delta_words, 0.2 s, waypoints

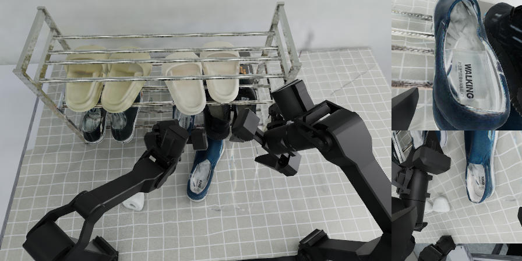R 122 580 255, -53 83 19, 75 56 -36, 86. L -48 737 392, 17 51 84, 97 -23 -5, 86. Camera 864, 0 88 47, 100 0 0

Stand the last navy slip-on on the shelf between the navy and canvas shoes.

R right 0 tipaway 0 open 1 L left 7 up 22 near 36 cw 2
